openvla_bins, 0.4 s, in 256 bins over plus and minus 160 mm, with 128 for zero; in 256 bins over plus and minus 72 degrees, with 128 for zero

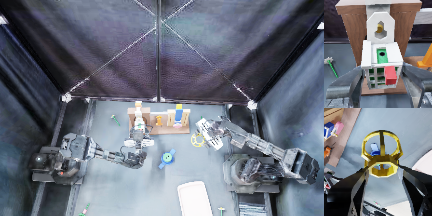R 185 154 1095, -28 36 89, 57 81 -15, 43. L -120 106 1213, -4 -74 67, 100 -3 2, 49. Camera 1267, 1 -44 -90

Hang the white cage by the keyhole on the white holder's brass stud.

128 128 128 128 128 128 0 127 125 129 128 128 128 29
